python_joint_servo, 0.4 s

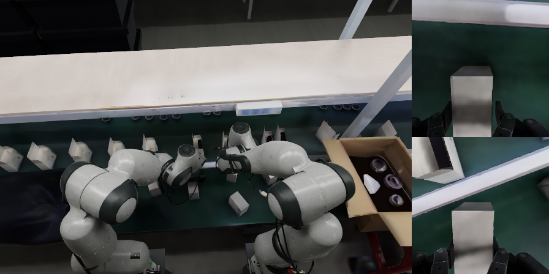R joints 3 -1 13 -147 1 146 36, 428 -181 127, 0 0 -100, -35 -94 0, 49. L joints -3 9 -32 -146 9 153 -47, 364 37 75, 0 -1 -100, 6 -100 1, 60. Camera -136 -19 1272, 55 -2 -83, -6 -100 -2
right.servo_j([0.059, -0.023, 0.230, -2.572, 0.011, 2.550, 0.632])
right.gripper.move(0.049)
left.servo_j([-0.053, 0.165, -0.562, -2.546, 0.163, 2.679, -0.820])
left.gripper.move(0.060)

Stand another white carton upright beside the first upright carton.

right.gripper.move(0.048)
left.servo_j([-0.038, 0.120, -0.587, -2.547, 0.109, 2.643, -0.780])
left.gripper.move(0.067)
